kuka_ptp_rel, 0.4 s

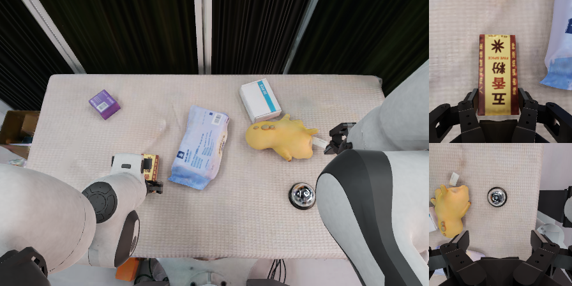R joints 1 -41 0 -153 -1 113 45, 332 -249 312, 1 -2 -100, -100 -3 -1, 85. L joints -15 13 2 -168 -6 201 -47, 383 179 32, 32 -3 -95, -9 -100 0, 52. Camera 192 -3 845, 36 -2 -93, -1 -100 2

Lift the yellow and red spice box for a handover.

L: PTP_REL {A1 6.74, A2 -10.09, A3 -12.27, A4 -0.37, A5 -20.13, A6 -8.28, A7 15.09}
L: GRIP(12.8)
